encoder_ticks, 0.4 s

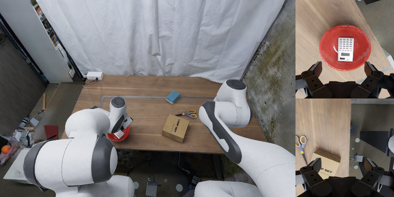R joints -1 -41 0 -153 -1 113 45, 334 -258 319, 2 -1 -100, -100 1 -2, 85. L joints 5 -11 -2 -160 24 155 64, 408 285 145, 13 18 -97, -79 61 0, 85. Camera -95 50 1081, 62 4 -78, 4 -100 -2
2041,1581,2044,307,2035,3332,2565,85,2100,1925,2029,233,2320,3813,2781,85

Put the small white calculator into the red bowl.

2041,1581,2044,307,2035,3332,2565,85,2099,1913,2028,228,2316,3808,2784,85
